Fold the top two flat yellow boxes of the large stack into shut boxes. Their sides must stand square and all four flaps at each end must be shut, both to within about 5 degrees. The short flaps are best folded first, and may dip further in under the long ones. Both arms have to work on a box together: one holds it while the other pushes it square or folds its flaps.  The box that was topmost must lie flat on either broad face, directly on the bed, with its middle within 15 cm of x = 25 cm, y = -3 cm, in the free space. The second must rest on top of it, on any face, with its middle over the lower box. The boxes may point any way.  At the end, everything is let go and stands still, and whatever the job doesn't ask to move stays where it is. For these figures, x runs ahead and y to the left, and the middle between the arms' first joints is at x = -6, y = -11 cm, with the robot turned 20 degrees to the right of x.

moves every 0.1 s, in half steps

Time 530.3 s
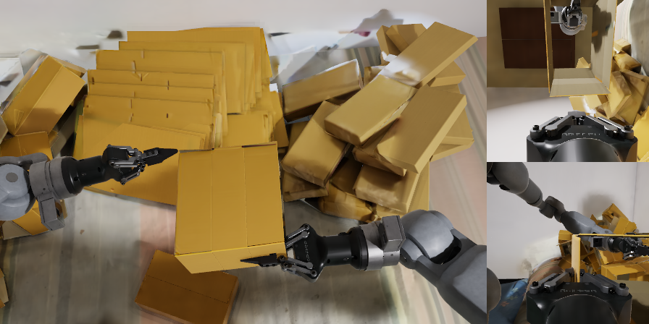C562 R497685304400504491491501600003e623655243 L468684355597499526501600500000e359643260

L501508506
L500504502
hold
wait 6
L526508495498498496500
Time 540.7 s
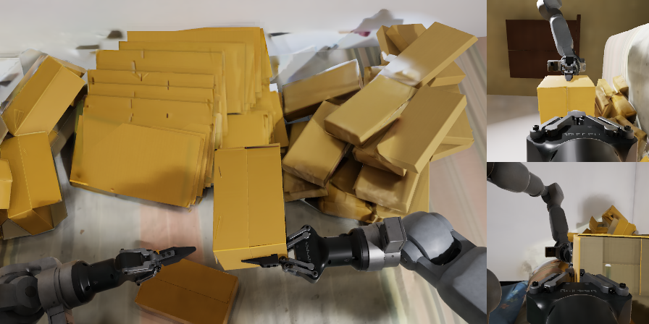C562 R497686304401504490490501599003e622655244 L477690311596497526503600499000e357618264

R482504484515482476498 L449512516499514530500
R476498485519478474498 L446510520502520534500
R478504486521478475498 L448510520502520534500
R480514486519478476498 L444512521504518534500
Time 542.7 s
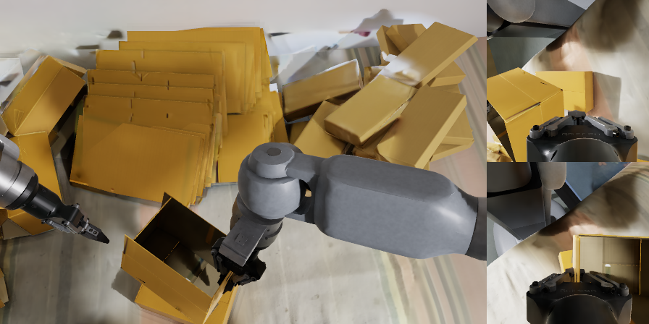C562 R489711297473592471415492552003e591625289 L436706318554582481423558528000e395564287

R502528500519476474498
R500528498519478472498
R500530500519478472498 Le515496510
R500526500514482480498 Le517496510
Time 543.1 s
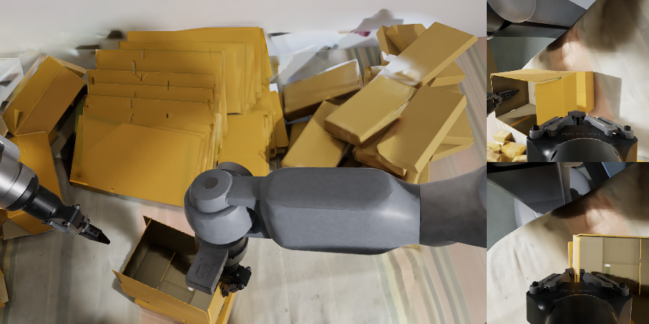C562 R488718296498599483406505535003e575618297 L437707318555582481423558527000e396563287

R500522502511490487498e453476513
R502518504509494489498e463478508
R500510504505496493498
R500510504
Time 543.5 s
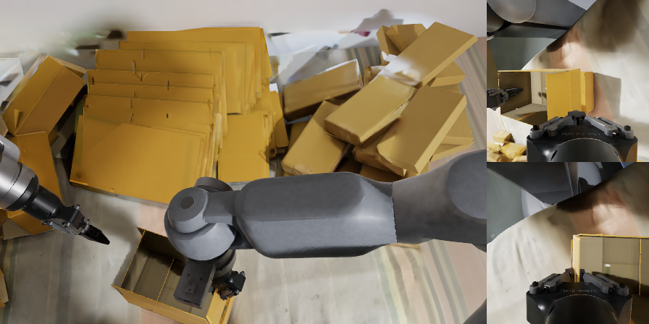C562 R489721296505599488405509531003e568615298 L437707318555582481423558527000e397563288

R501512506
R500514502
R500516502
R500510502
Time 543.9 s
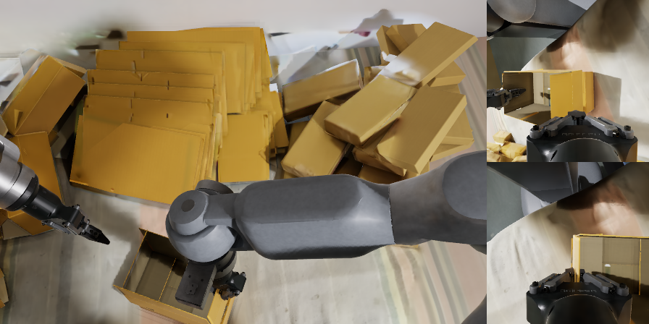C562 R489723296506599488405509531003e568616299 L437707318555582481423558527000e397563288

R498504502 Le511498507
Le511498507
hold
hold
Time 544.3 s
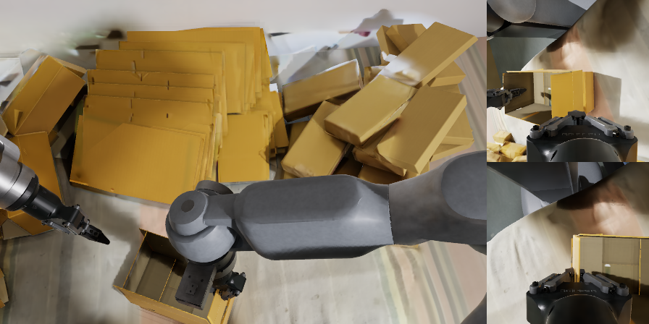C562 R489724296506599488405509531003e567617299 L437707318555582481423558527000e398563288

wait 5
R500504498
R500506498
R502508498
R502510500
R502510502
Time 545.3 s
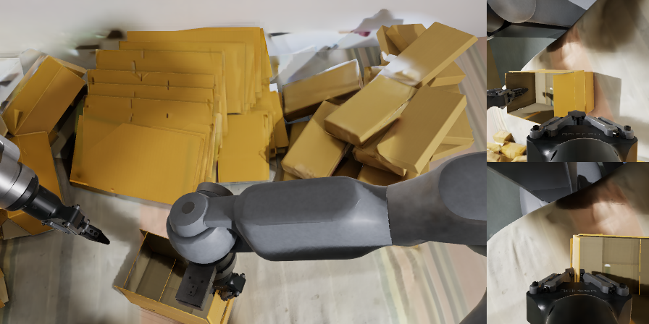C562 R489725296505599488405509531003e567618299 L437707318555582481423558527000e398563289

R500510502
R500510500
R500508498
R500500500
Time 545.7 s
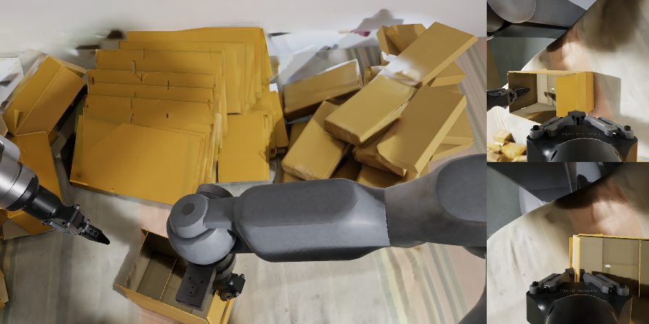C562 R488726296505599488405509531003e567619299 L437707318555582481423558527000e398563289

R500500500
hold
hold
R500500500500500500534
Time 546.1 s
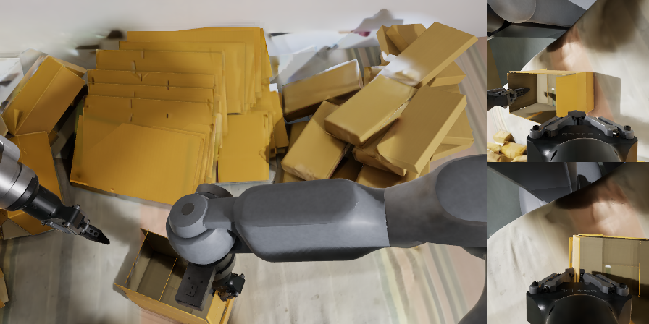C562 R488726296505599488405509531006e567620299 L437707318555582481423558527000e398563289

R500500500500500500534
R502500500500500500526
R502500500500500500508
hold
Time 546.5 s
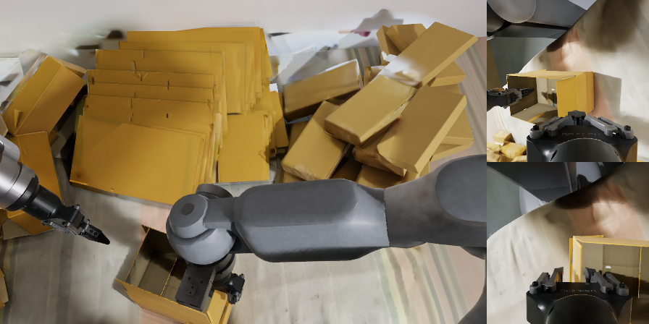C562 R488726296505599488405509531035e567619299 L437707318555582481423558527000e398563289

hold
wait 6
R497472506 L514500502500502500500
R496442515 L527502505500504502500
R492438519 L527502505
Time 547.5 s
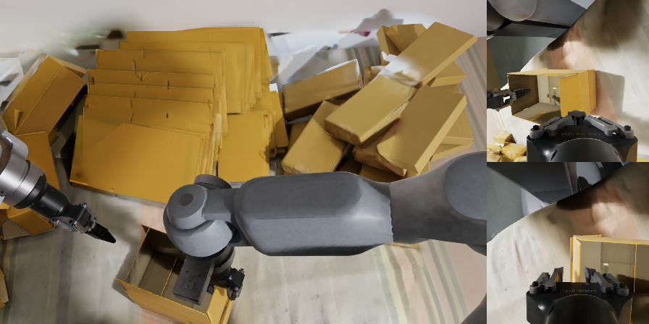C562 R488720297506599488405509531035e568616299 L440707318554582480423557529000e399563290

R488442517 L520530496
R484438516 L515558488
R484456516e494482501 L511542487
R475486513505500509500 L530510484
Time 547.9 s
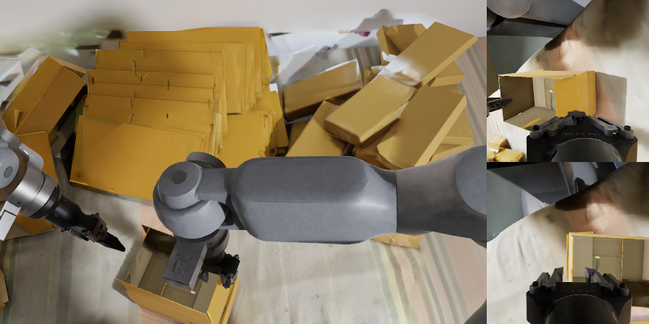C562 R485710300504599489405508532035e568612298 L443714317553582480423557528000e399567294

R469504512510502515500 L554496484
R467504510510502517500e514494496 L563512473
R465504508510502519500e514496496 L557530471
R485502506505502509500 L533524476
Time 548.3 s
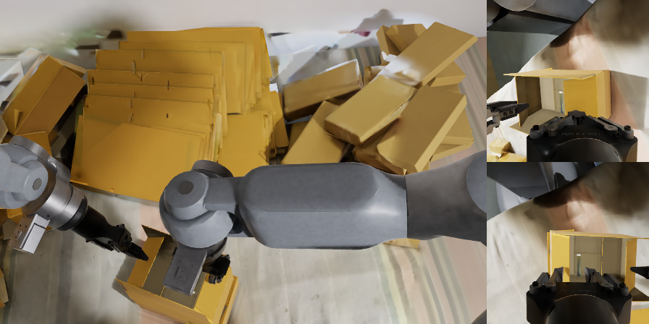C562 R479711303492600496406494533035e571613298 L454718312553582480423557529000e401569297

R490512501505500509500 L518526484
R482522502510502515500 L513542492
R482528498510502517500 L507530493e486530516
R482526498508500517500e531550492 L502512500e486514504
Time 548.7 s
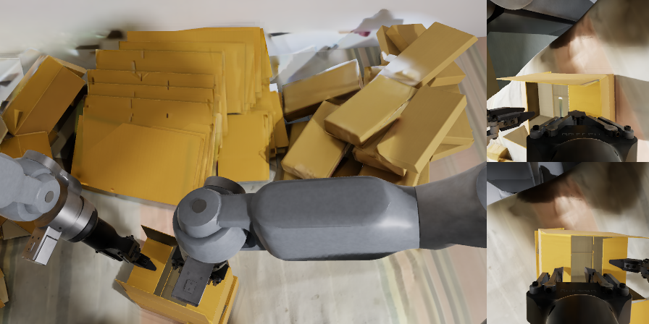C562 R475715304481598503407481533035e575617297 L456724310554582480423557528000e401573300

R492522497506502515500e535552490 L507474511
R495518491506502513500 L516444516
R497514492505502511500 L520436520
R499516492505500511500 L523448526
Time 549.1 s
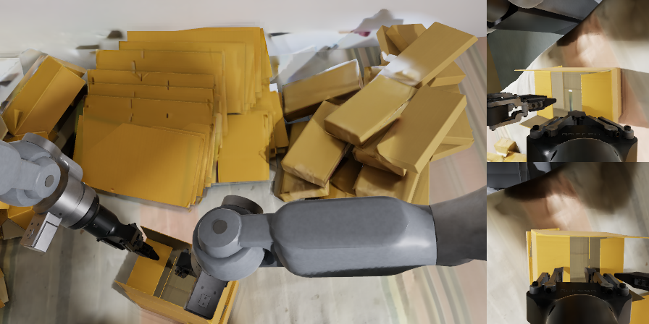C562 R474718304472596509410470533035e581624294 L459714313554582480423557528000e403566296

R502516496505502509500e530538484 L530452537
R503516492505502509500e530540482 L536450548
R499510490503500508500 L525464539
R501506494503500508500 L522486548
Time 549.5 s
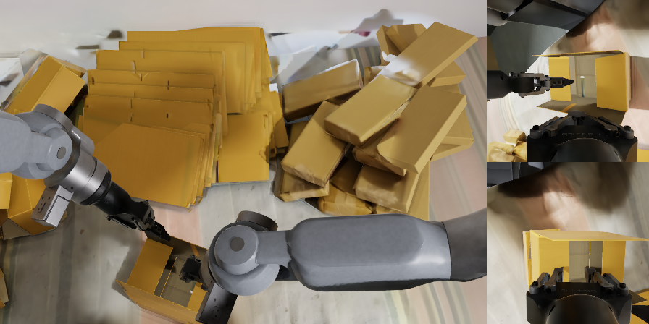C562 R474721303466593513413464532035e586630292 L465706320554582480423557528000e407563295

R500504498505502509500 L525500562
R504504496503502508500 L525502562
R503472492500500502464 L513522529
R505442491500500500464e515488492 L504544500e518526532
